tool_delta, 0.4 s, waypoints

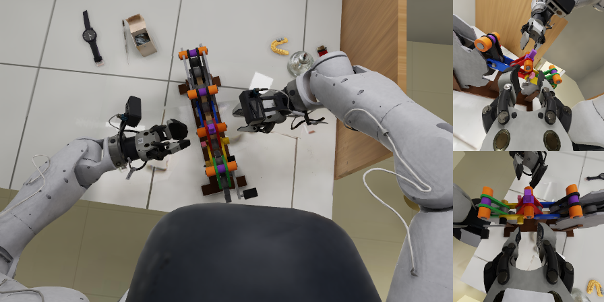R 31 820 249, -80 56 -21, -25 0 97, 32. L -102 825 215, 97 -3 24, 19 -50 -84, 33. Camera 1030, 0 98 21, 100 0 0

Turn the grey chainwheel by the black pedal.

R494500494500499500501 L500498470501499500501
